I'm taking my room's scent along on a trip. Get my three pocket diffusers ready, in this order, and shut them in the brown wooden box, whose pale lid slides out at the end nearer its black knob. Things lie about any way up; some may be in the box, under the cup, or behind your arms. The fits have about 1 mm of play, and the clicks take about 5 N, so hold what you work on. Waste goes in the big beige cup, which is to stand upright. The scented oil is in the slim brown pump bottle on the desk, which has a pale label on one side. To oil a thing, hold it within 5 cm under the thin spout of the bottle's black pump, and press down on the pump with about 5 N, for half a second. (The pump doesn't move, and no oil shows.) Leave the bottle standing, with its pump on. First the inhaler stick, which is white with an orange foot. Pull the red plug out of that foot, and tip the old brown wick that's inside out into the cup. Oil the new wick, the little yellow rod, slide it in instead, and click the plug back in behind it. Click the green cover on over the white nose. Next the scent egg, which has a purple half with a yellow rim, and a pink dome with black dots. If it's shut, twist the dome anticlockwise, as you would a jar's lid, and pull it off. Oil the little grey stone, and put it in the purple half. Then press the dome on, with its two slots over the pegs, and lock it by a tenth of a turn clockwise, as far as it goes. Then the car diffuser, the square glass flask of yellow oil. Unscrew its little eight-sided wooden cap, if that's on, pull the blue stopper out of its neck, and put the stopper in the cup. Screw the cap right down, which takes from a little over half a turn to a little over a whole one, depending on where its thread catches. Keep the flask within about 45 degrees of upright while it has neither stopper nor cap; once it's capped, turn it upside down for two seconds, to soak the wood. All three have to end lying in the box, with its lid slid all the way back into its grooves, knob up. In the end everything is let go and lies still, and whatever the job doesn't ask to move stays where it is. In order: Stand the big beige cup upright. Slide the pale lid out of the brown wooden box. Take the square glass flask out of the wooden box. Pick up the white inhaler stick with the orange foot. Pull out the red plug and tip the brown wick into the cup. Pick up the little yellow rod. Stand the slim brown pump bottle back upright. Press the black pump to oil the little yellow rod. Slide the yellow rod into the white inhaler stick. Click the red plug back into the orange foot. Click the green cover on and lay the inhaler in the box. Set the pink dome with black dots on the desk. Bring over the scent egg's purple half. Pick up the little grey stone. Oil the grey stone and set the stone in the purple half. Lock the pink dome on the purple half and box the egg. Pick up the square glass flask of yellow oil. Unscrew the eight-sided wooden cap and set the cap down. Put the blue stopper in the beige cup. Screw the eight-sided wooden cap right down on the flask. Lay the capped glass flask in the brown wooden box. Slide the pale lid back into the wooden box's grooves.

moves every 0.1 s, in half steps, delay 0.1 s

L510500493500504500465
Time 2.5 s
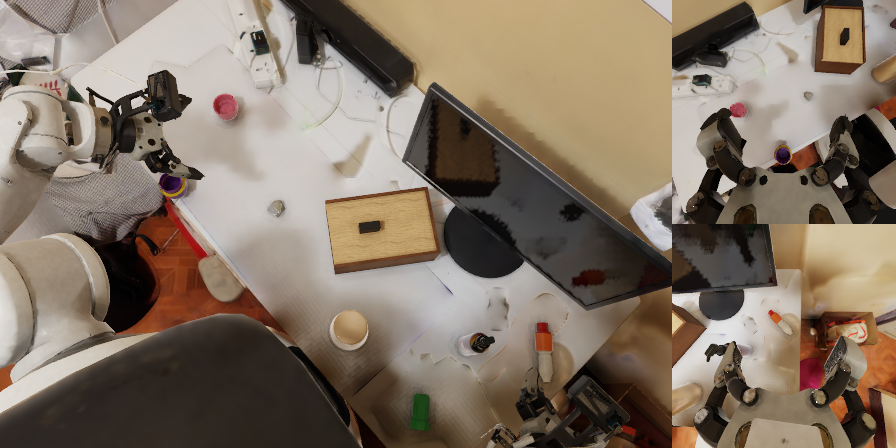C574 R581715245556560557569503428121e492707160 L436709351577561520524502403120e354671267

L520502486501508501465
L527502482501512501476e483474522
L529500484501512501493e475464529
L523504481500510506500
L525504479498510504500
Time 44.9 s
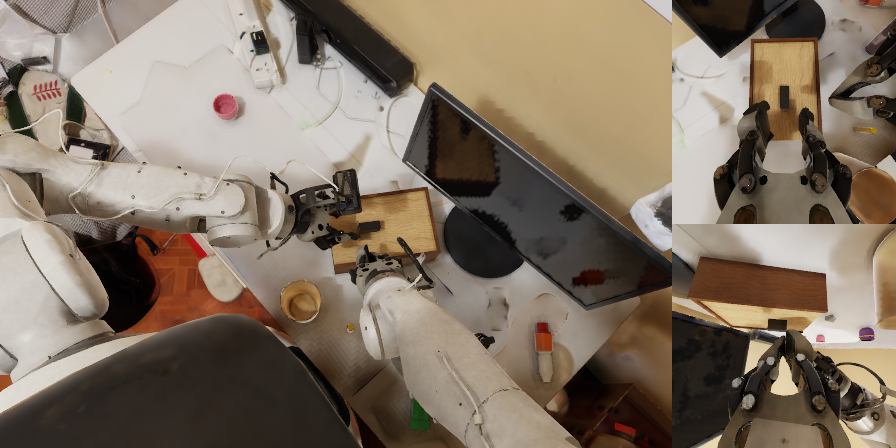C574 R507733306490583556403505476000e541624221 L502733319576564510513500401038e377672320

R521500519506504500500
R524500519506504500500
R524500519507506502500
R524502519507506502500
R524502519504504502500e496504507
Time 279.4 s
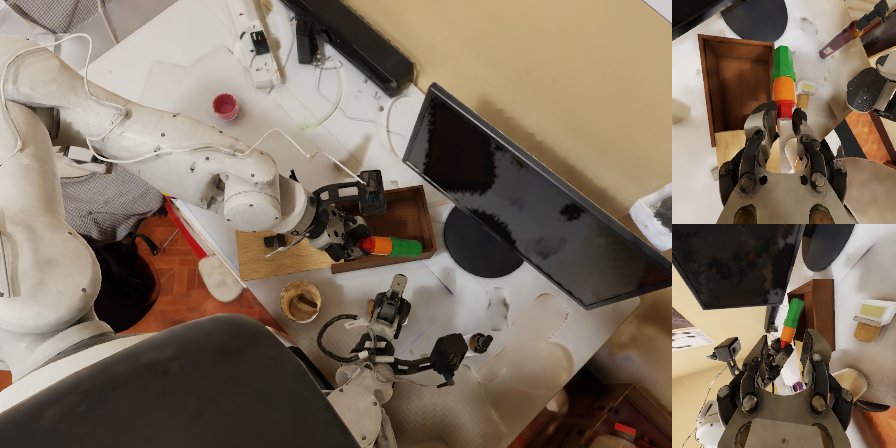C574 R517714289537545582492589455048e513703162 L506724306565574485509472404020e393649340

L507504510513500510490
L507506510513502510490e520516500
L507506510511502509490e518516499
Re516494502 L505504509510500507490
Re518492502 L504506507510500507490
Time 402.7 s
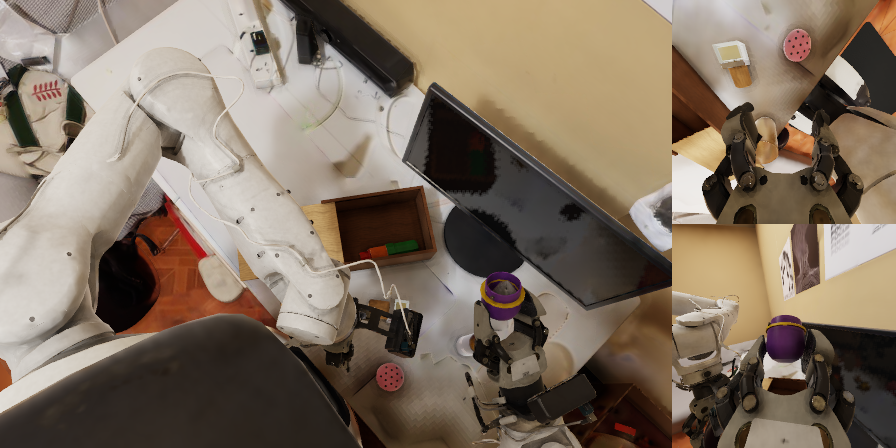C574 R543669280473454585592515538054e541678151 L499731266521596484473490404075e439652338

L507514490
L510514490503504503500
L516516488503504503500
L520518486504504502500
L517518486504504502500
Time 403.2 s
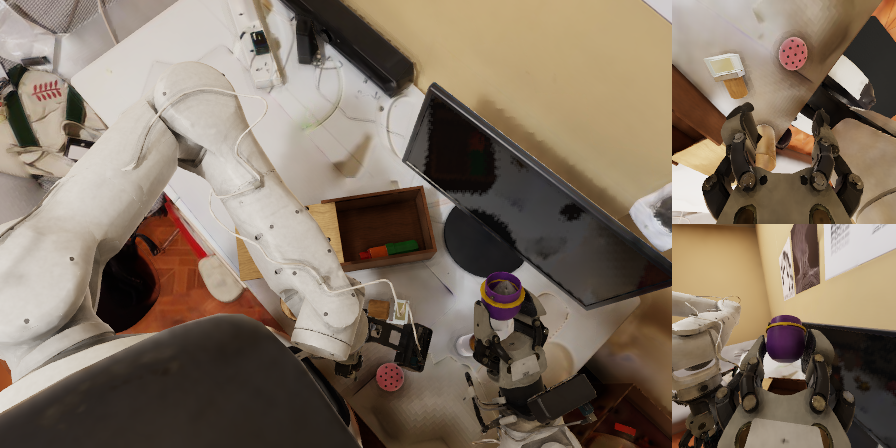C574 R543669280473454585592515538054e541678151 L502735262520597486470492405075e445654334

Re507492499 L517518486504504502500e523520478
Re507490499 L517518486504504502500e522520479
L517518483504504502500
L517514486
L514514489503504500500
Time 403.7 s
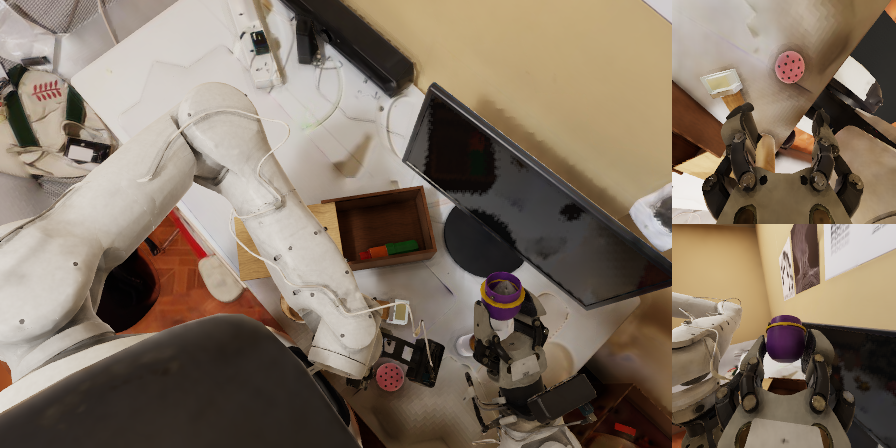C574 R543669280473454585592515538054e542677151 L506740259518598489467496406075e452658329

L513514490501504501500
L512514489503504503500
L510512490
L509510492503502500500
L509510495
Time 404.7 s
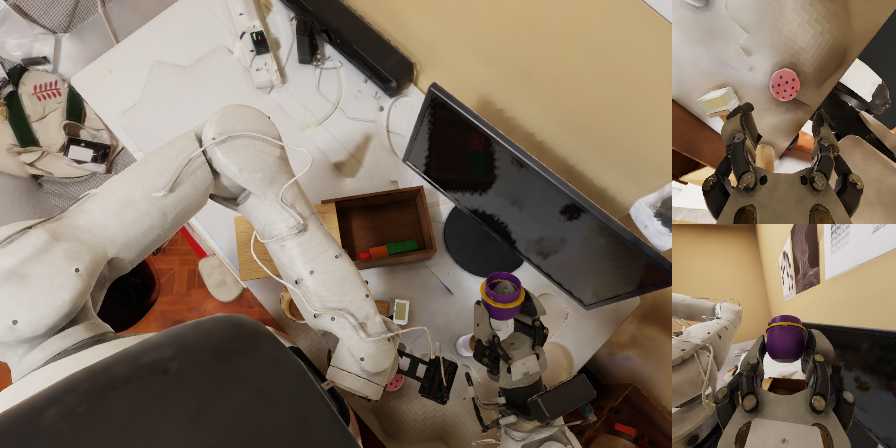C574 R543669280473454585592515538054e542677151 L512745254517598492463499407075e459660322

L506506497
L504506496501502501500
L507506496
L507508496503502500500
L506508497
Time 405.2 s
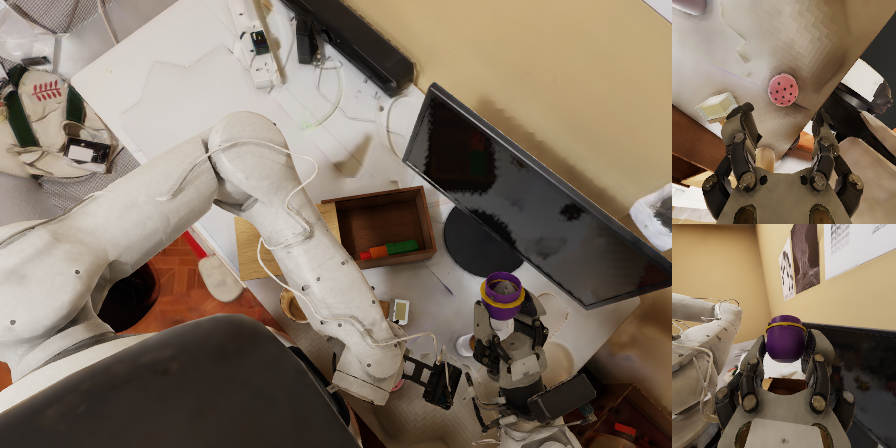C574 R543669280473454585592515538054e542677151 L514746252517598492462499408075e461660320

L504508496
L504506496501502501500
L503504497
hold
hold
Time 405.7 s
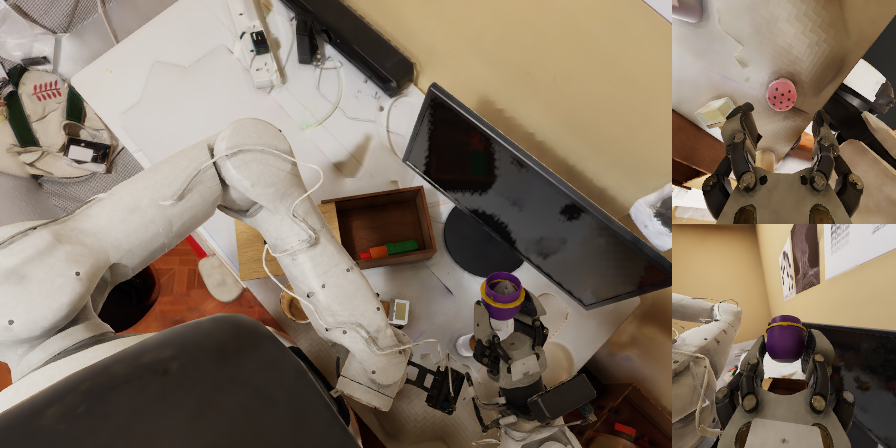C574 R543669280473454585592515538054e542677151 L515747251516598493461500408075e462661318

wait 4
L504510502
L506520503
L504518502
L501516499500498500500
L504518499
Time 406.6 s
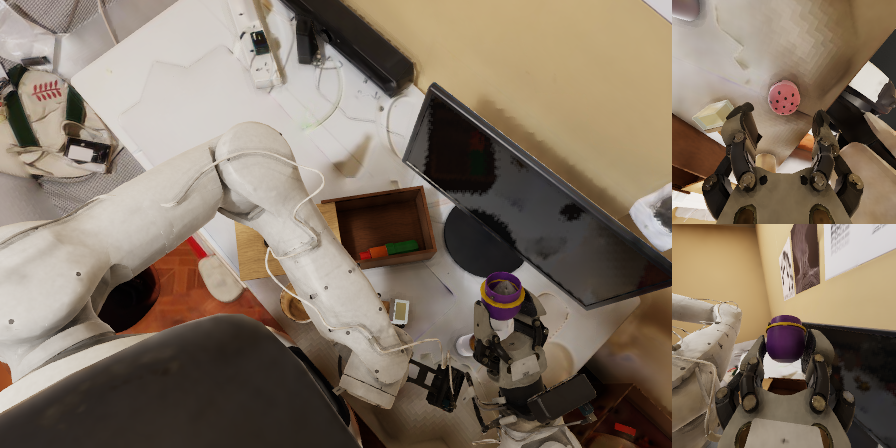C574 R543669280473454585592515538054e542677151 L515750252516599494461500408075e462662318

L503520500
L503518500
L501514499
L501514499
L503514497
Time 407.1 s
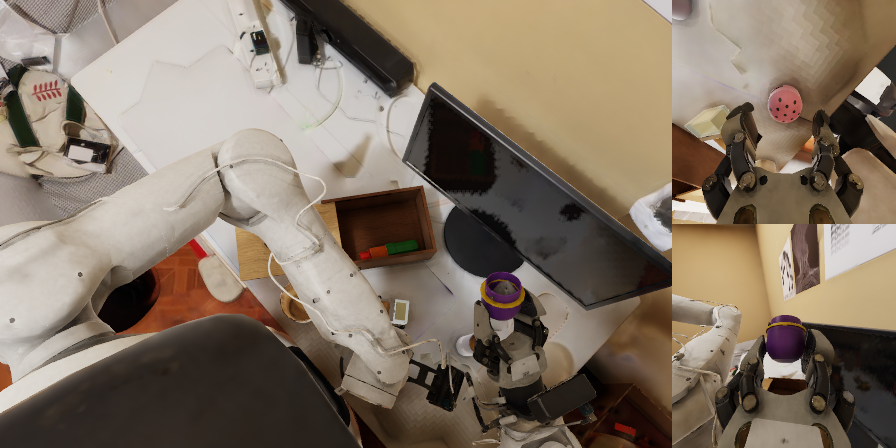C574 R543669280473454585592515538054e542677151 L516754252516599494461500408075e462664316

L503512497
L501512499
L501512499
L501512499
L500506497
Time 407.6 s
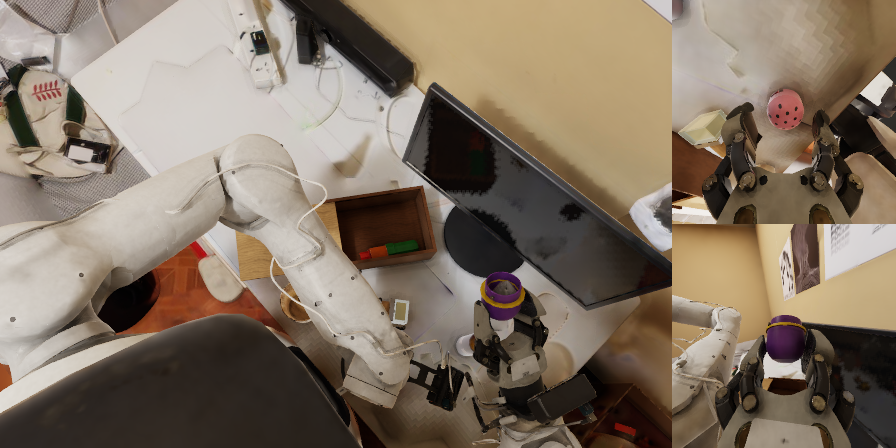C574 R543669280473454585592515538054e542677151 L517757252516599494461500408075e462665315

L501506499
L501508499
L501512499
L500512497
L500510497
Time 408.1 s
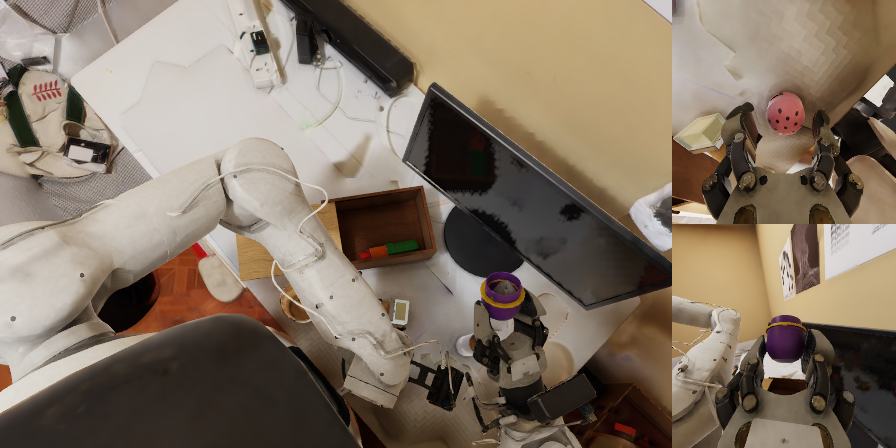C574 R543669280473454585592515538054e542677151 L517759252516599494461500408075e462666314

L501510499
L501510499
L501506499500498500460
L500502497500500500460
L501500499500500500460
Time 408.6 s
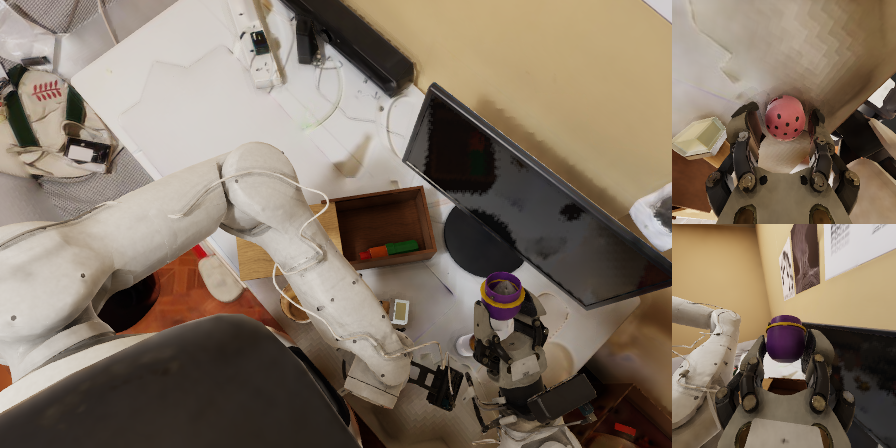C574 R543669280473454585592515538054e542677151 L517761252516599494461500408059e462667314

L500500500500500500460
L500500500500500500460
L500500500500500500460
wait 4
R504504490 L500488500
R506508480500504500490 L500476500
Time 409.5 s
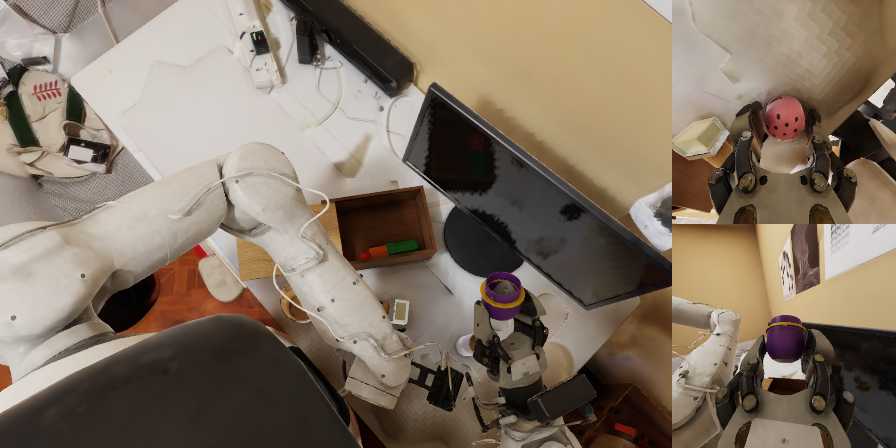C574 R543669279473454585592515538054e541677151 L517760251515599494461500408055e463667314

R508512476 L503468500
R503508483 L504476502
R506506483501502501490 L501476504
R505508479 L498472510499496501490
R506512478 L500468514
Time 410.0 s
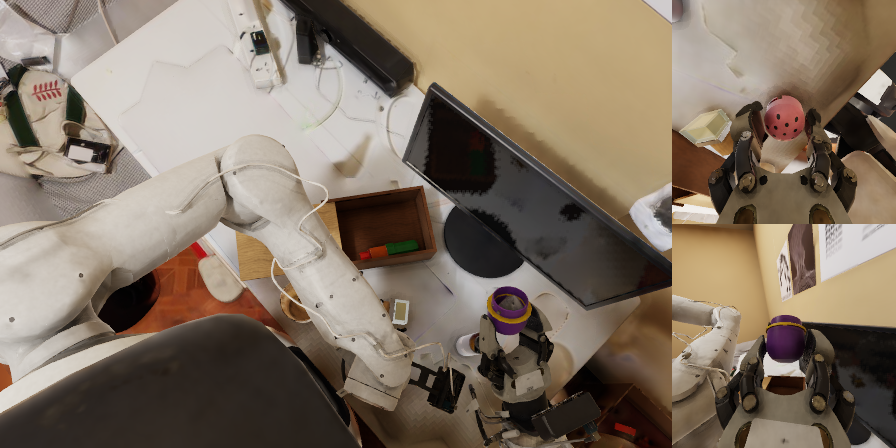C574 R546670275475453585592515535054e541675147 L516755252515599494461500408055e463664315

R508510476500502500490 L500468514497496500490
R508510476 L498470513
R508510476500504500490 L500470511497496500490
R506508480 L498472510
R503510483500502500490 L498472513497496500490
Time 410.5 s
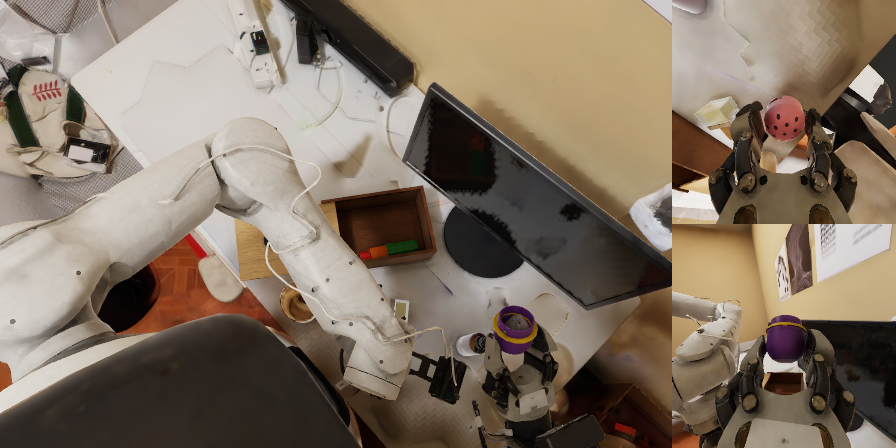C574 R548673269477453585593515533054e540674143 L515748254514599492464498407055e461661320

R502510484503502500490 L495474518497496500490
R502512482 L495474521497494500490e478498521
R503514483500504500490 L494474520496494501490e478498521
R505512485 L494476517496494501490
R502510484 L493476518496496501490
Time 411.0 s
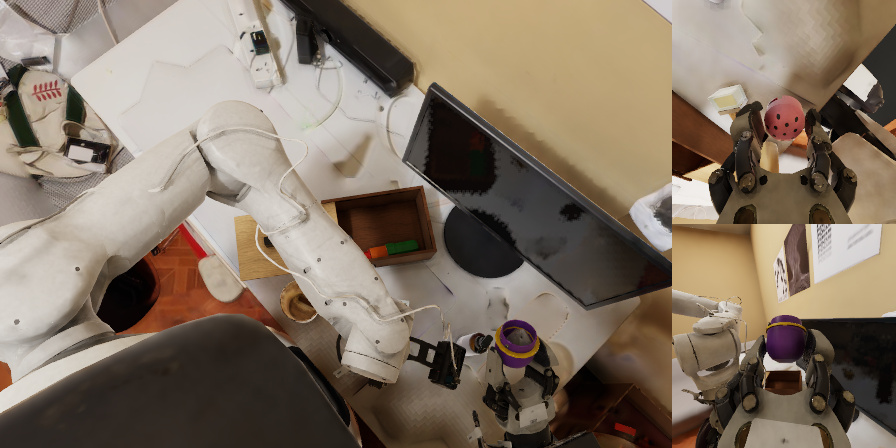C574 R548674265479452585594514531054e539673141 L514743258514599491467496406055e457660324

R500510483501502501490 L495474518496496501490
R502512484 L497474520496494501490
R497514489500504500490 L495474518497494500490
R496516490 L494474520497494500490
R490516490500502500490 L494474520496496501490
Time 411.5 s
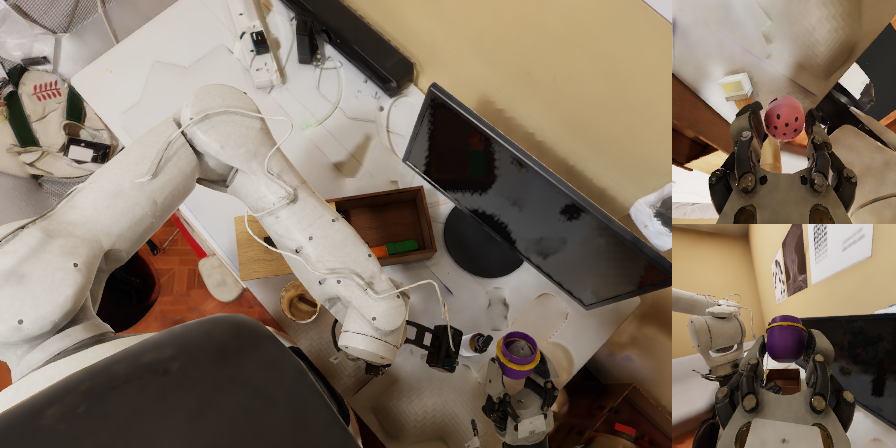C574 R549677261481451585595514529054e537673139 L512737263512599488471492405055e453657328

R490516490501502501490 L495474521496496501490
R489516491500502503490 L497472520497494500490
R490516493499504501490 L495472518497494500490
R490514493 L495474518497496500490
R490514490501502501490 L495476521497496500490
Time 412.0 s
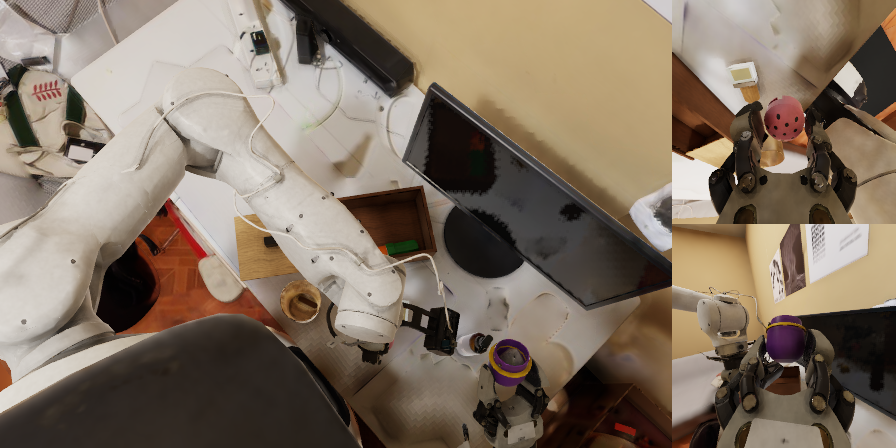C574 R547680259484450585595515526054e536673138 L510731267511598485475488404055e448654332

R489516494 L495474521496494501490
R484518498500502500490 L494474520497494503490
R483518500500504500490 L497472520497496500490e487476515
R482518498 L495472518497496500490e484474515
R480516500501502501490 L497474523497494500490
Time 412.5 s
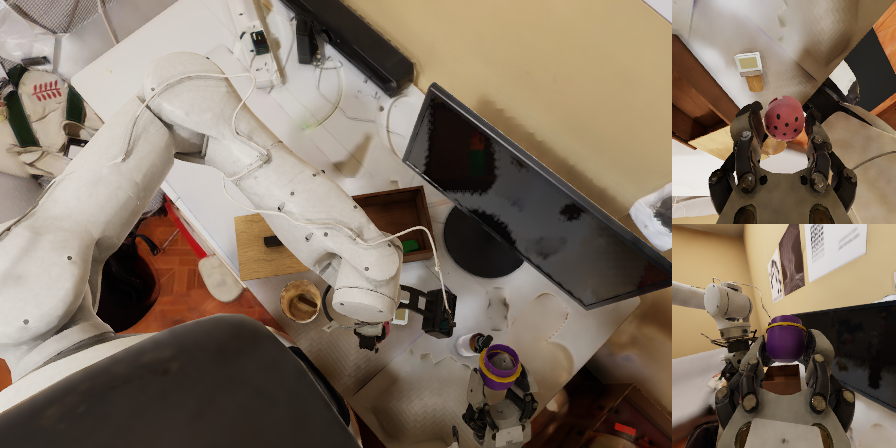C574 R544683258486450585596514524054e535675137 L508726272510598483480485403055e444651336

R483516500 L494476520496494501490
R480516500501502501490 L494474520
R483518500501504501490 L494474520497496500490
R480518502 L497472517496494501490
R480516505501502501490 L500472517496494501490e488474511
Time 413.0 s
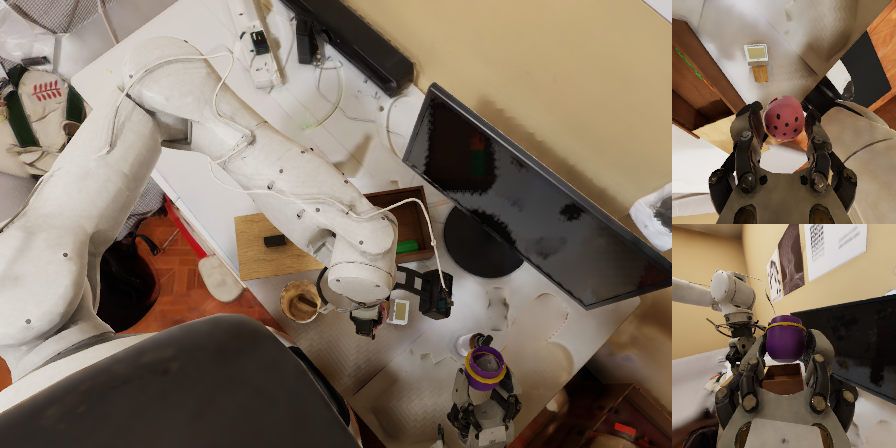C574 R540687258489448585597514521054e533677138 L506720276509598480484482403055e440648339

R479514507501504501490 L500470517496494501490e490470510
R479516507 L501472521499494501490
R479516507501502501490 L498472518497494500490
R479514507 L500470517496492501490
R480514505499502501490 L500474514496494501490
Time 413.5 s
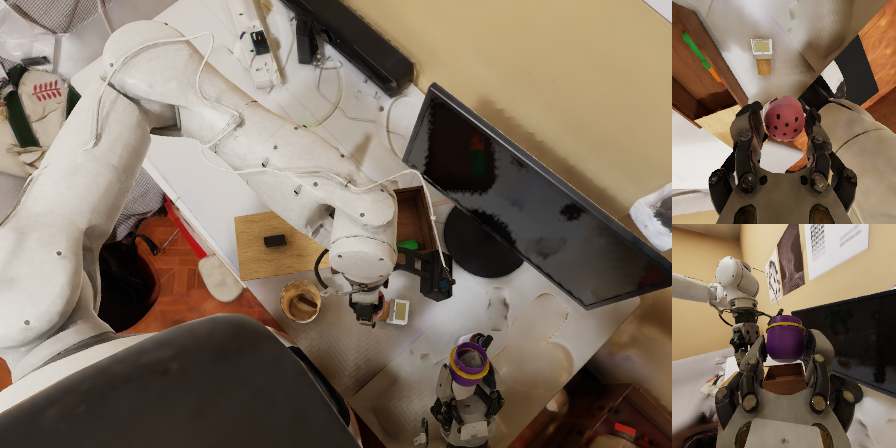C574 R536690259492447584597515519054e531680139 L505714280507597477490478403055e437643341

R480514511499502501490 L505472511496492501490
R476512515501502501490 L508470511494490503490e496474504
R474512516 L513468510493490501490e498472504
R477512516501502501490 L512470513496490501490
R477512516500504500490 L510470510496490501490
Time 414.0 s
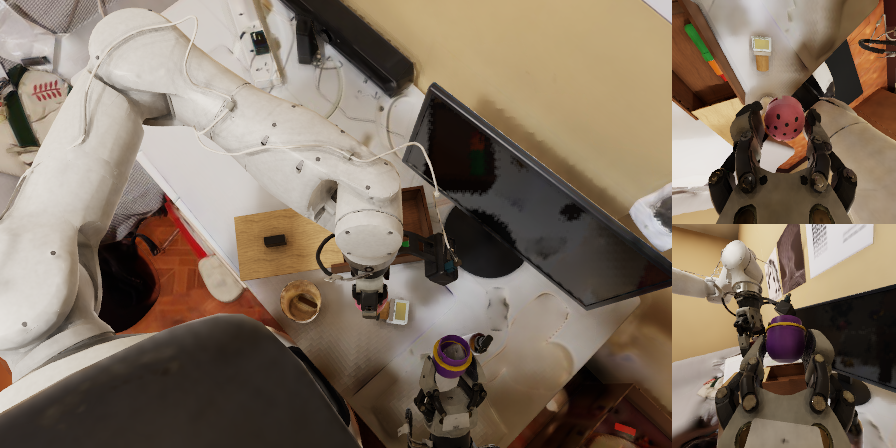C574 R531692262494446584597515517054e529684141 L506707282506596472497472404055e435639342

R476512515 L510470510496490501490
R477510516501502501490e481522509 L514470506494490503490
R477510519e480524511 L517472500494490503490
R478510518 L520472498493490501490e511476497
R480510517499502501490 L518470496491490503490e511472497
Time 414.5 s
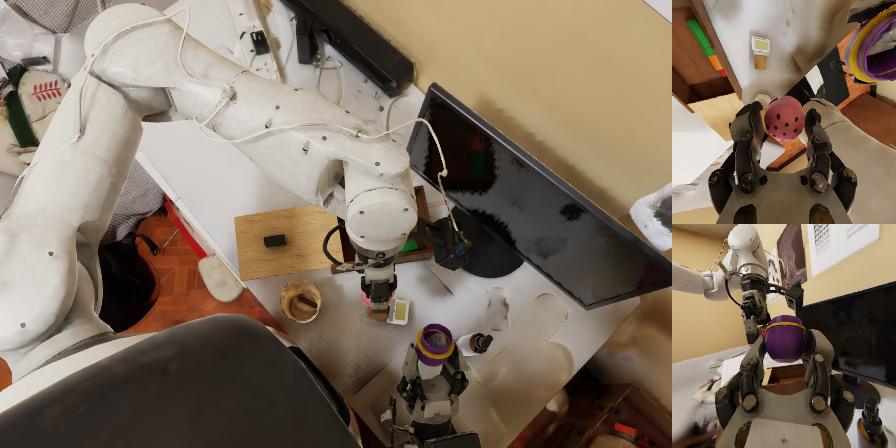C574 R526694266496445584598515515054e526689144 L508701282506594467506467406055e435637342

R478510518 L521472502494490503490
R476510518500502500490 L520474498494490503490
R483508514 L514480497497494503490
R483508514 L513482496497494500490
R481510515500502500490 L514482495496492501490
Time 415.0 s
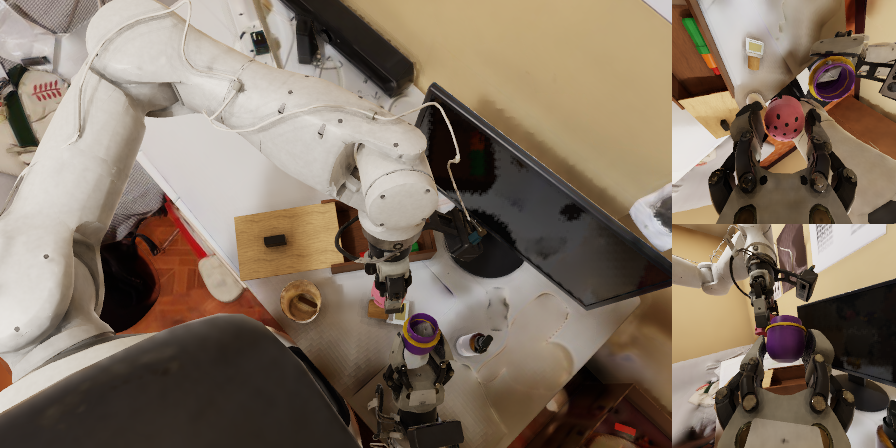C574 R521696270498445584598515513054e524692147 L512696281505593463513463408055e438633341

R478510515 L514482495496492501490e509480497
R480510514501502501490 L513482496496494501490e509476497
R484508512 L511486500499496501490
R484508512 L511488500497496500490
R486506511 L509488497497496500490
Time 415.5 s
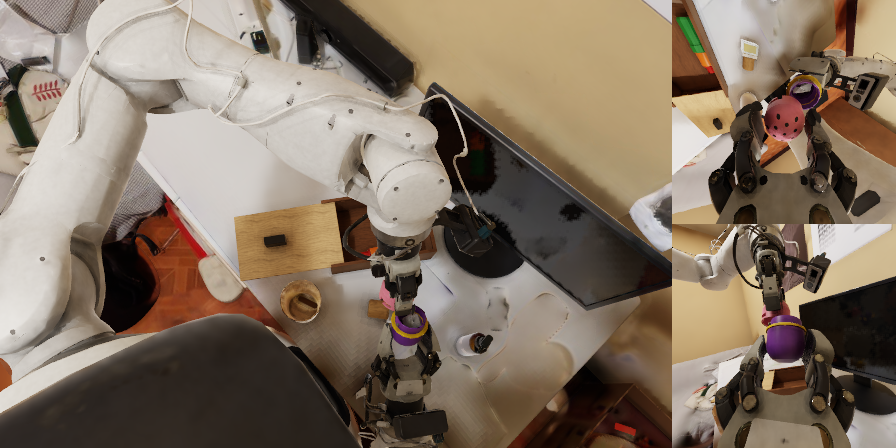C574 R518697274499444583598515511054e521695150 L514692280506591460519459411055e439631340

R487506510 L509488497499494501490
R489506508499502501490 L510488496499496501490
R490506507 L509490497497498500490
R491504503 L507494496497496500490e503482497
R496502501 L507496493496496501490e504482499
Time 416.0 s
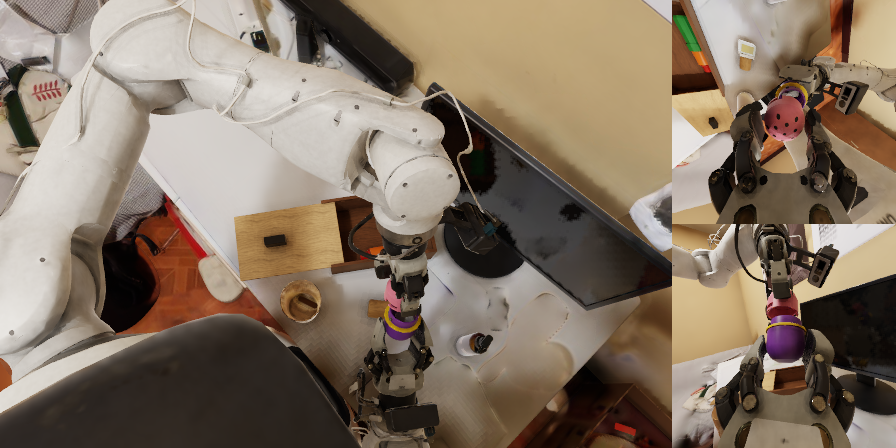C574 R515698276500445583598516510054e520696152 L516690279506590458522458412055e441630340

L507498496
L507500493499496501490
L504502493
L502506496
L500508494
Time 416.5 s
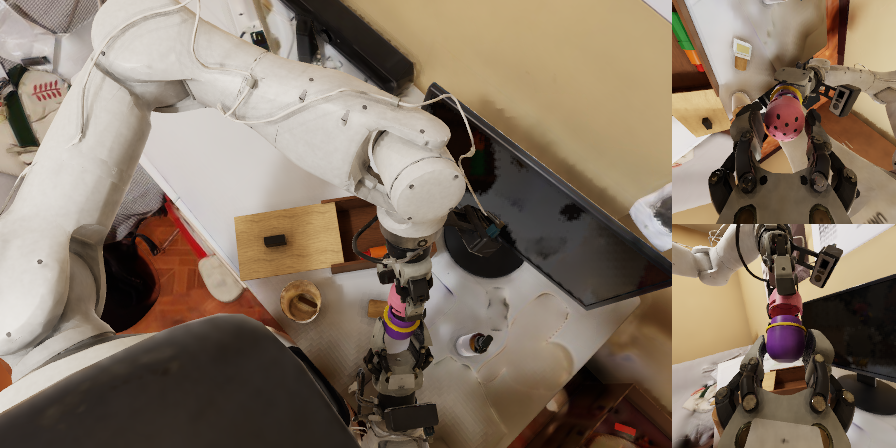C574 R515698276500445583598516510054e520696152 L517690278506590457525457413055e442629339

L500508494
L499510493
L497510494
L497508494
L499504496
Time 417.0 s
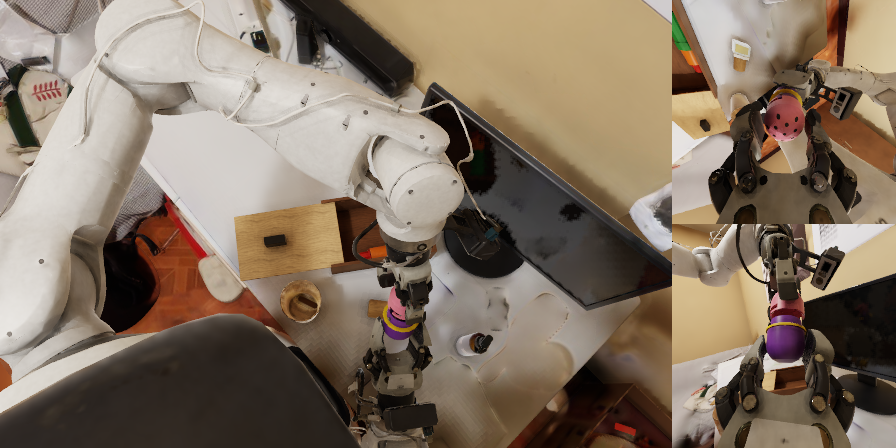C574 R515698276500445583598516510054e520696152 L517692277506590456525456414055e442629339

L497502497
L499502499
hold
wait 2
L500502497
L499502496500502497490
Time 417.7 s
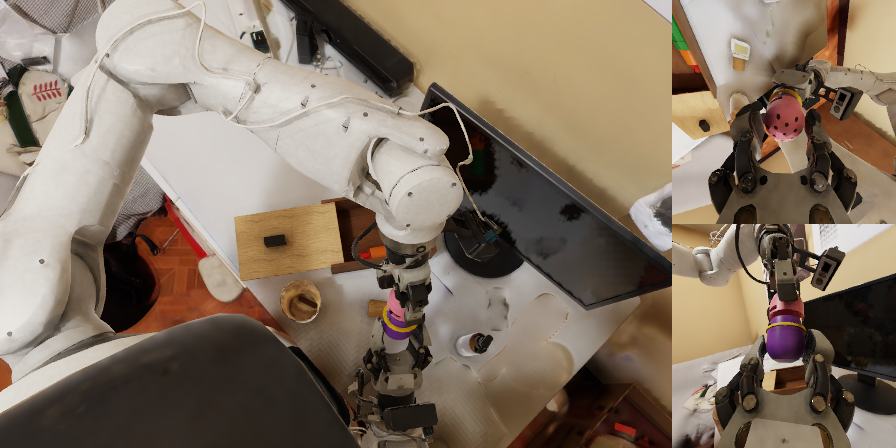C574 R515698276500445583598516510054e520696152 L517692276506590456525456414055e442630339

L497504494
L497506494
L499504499
L497506497
L499508496
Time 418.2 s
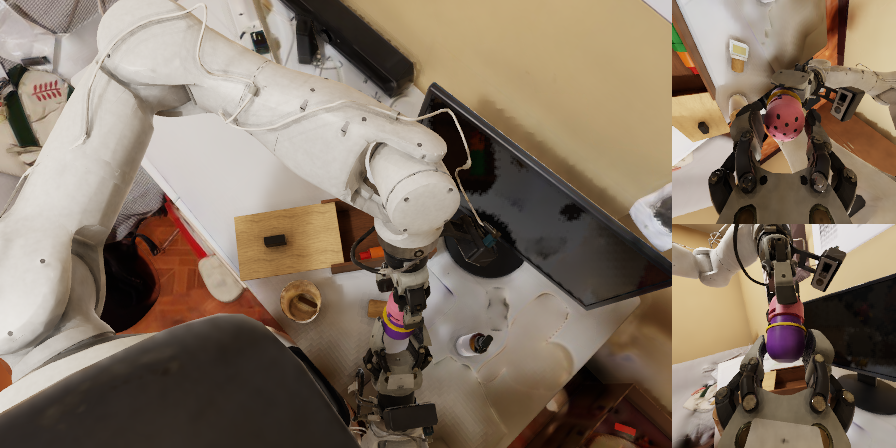C574 R515698276500445583598516510054e520696152 L517693275507590456524456413055e442630339

L499506499
L497506497
L499508496
L499506496
L500504497
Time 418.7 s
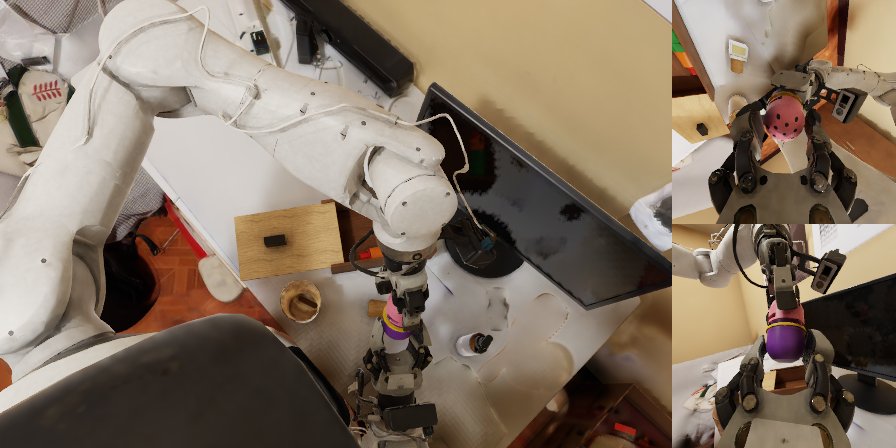C574 R515698276500445583598516510054e520696152 L516695275507590456524456413055e442631339

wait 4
L499502499
L499504496
L499506496
L497508494
L499506496
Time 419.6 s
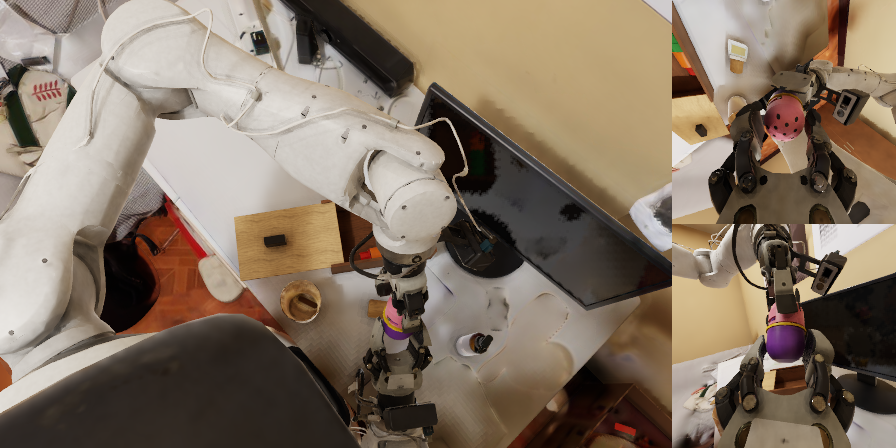C574 R515698276500445583598516510054e520696152 L516696274507590456524456413055e442632339

L497504497499514493490
L499502499497528486490
L499500499497530486490
L497500500496530487490
L497500500496530484490
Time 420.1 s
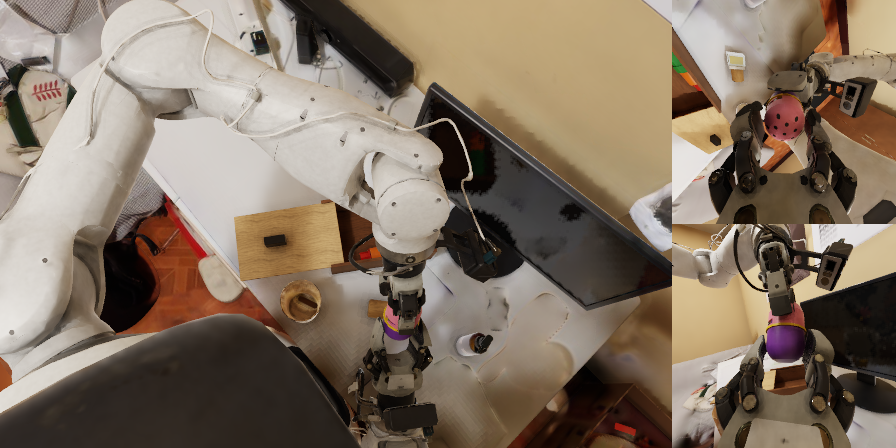C574 R515699276501445584598516510054e520696152 L516697274507588454503454412055e442632339

L497500500496528484490
L497500500496528484490
L497500500496530487490
L499500499496530487490
L500500500496530484490
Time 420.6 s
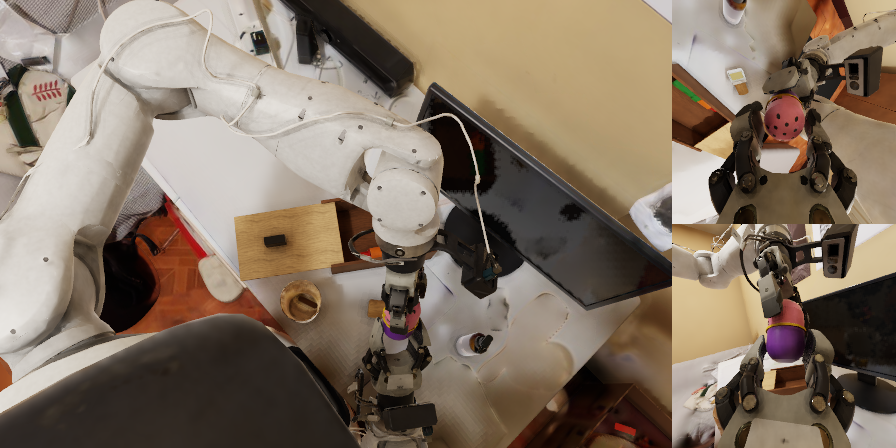C574 R515699276500445584598516510054e520696152 L516697273506586449473452416055e441633340

L499500499496530484490
L499500499496530484490
L499500499497518491490
hold
hold
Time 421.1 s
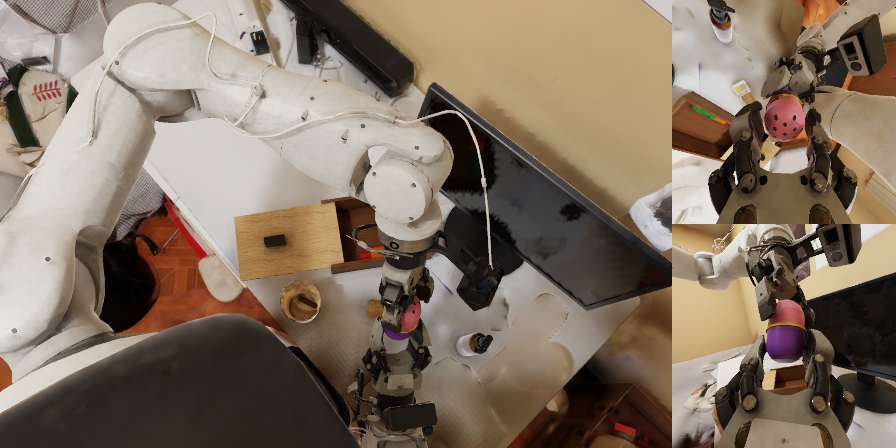C574 R515699276500445584598516510054e520696152 L516697273504584446451454425055e442634340

hold
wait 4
R500500500500500500518
R500500500500500500518
R500500500500500500515
R503506500
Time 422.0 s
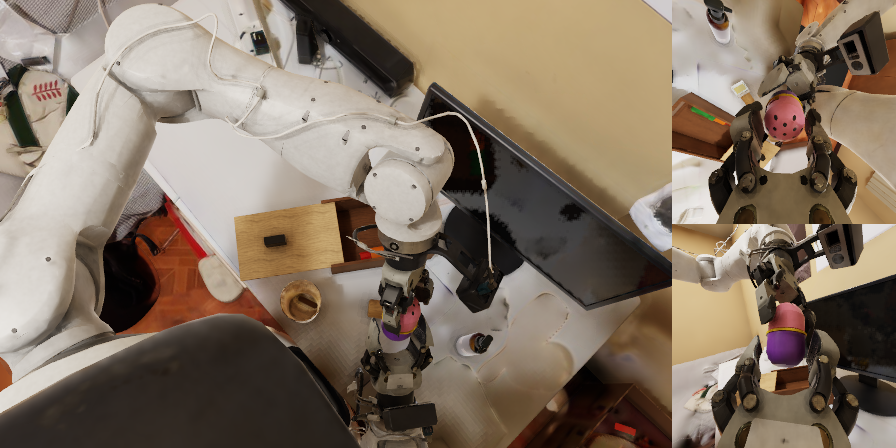C574 R515698276500444583598516511069e520696152 L516697273504584445451454426055e442635339

R503506500
R503506500
R501506499
R501506499
R501506499
R502512490
R500518480
R501526475 Le500484500
R499526473 Le501482499
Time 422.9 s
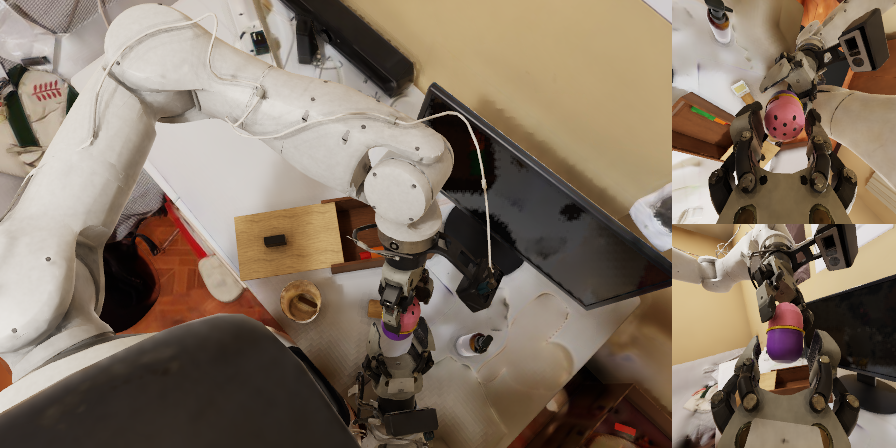C574 R515699274500444583598516511070e520696151 L516697273504584445451454426055e442634339

R499520482
R499520482 L501502501500498500490
R498522477 L501504501500496497490
R498528472 L501504504
R498526472 L500504506500496497490
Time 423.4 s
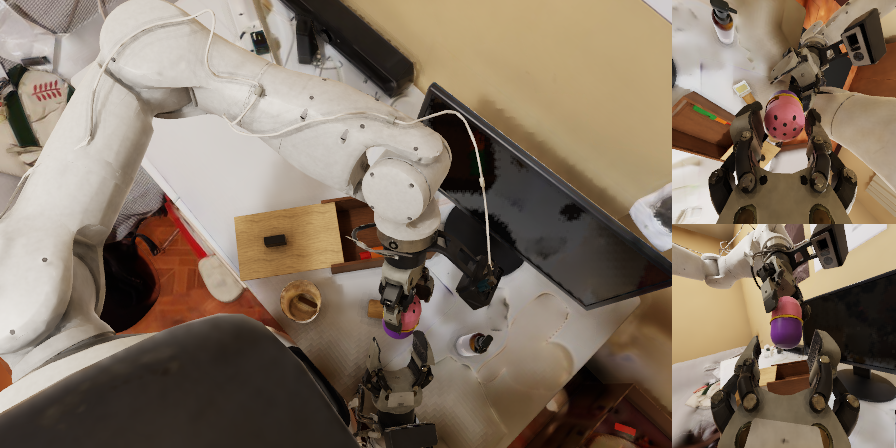C574 R515702268500444583598516511070e520695149 L516697274506584446452455425055e441632340

R499520482 L501504504
R499512493 L500512511500492497490
R497508497 L501518518502486493490
R499508499 L499520523500484492490
R499508499 L498518521500484492490
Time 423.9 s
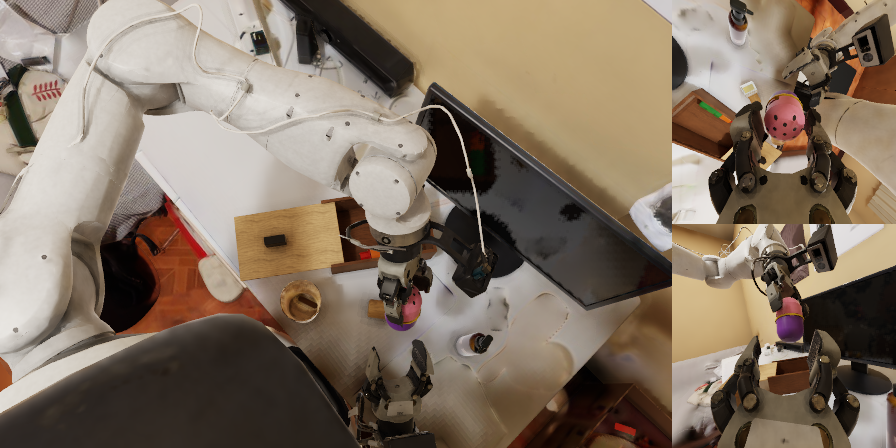C574 R515704266500444583598516511070e519695147 L517699277514584448456458421055e437633341

R499506499 L499520523502484493490
R499506499 L498520521502484493490
R499506499 L498520521500484492490
R499506499 L498520521500484492490
R499506499 L499522523500484492490
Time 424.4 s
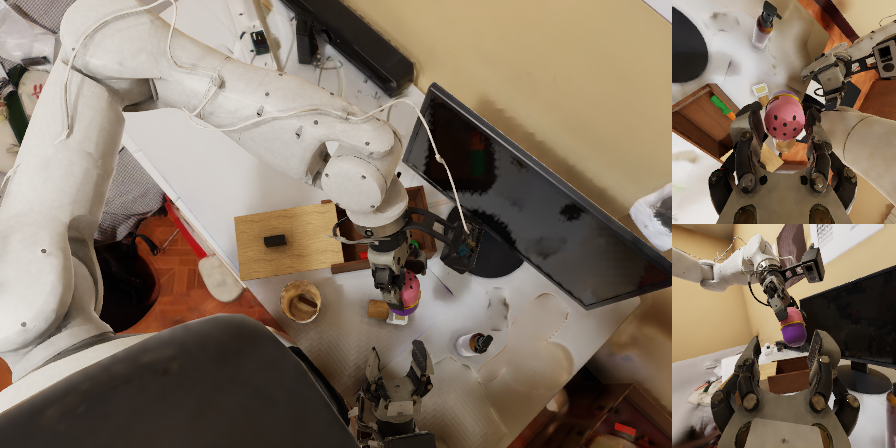C574 R515705266500444583598516510070e519695147 L518703283529583452465463414055e428635344

R499506499 L499522523502486490490
R499504499 L498520521502486493490
L498520521502484493490
L501520521500484492490
L498522521500484492490
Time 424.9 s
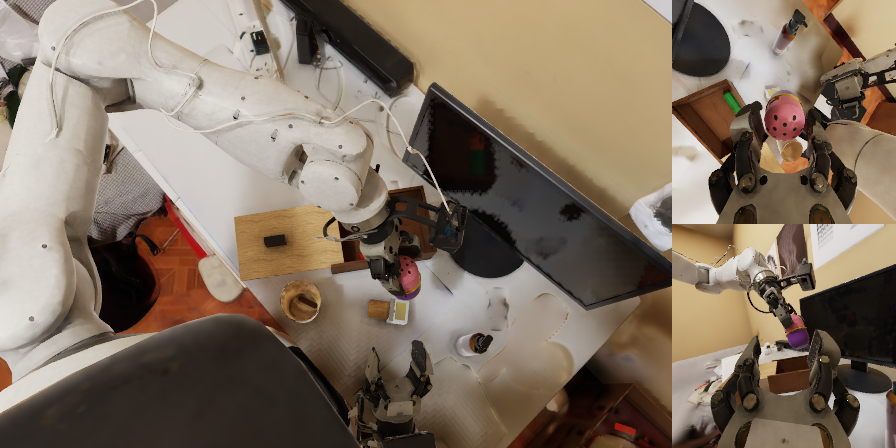C574 R515705266500444583598516510070e519695147 L519707290542581459474467409055e421637345

L498520521500484492490
L498520521502484493490
L498522521502484493490
L498522521502484490490e473522498
L498522521500484492490e473522498
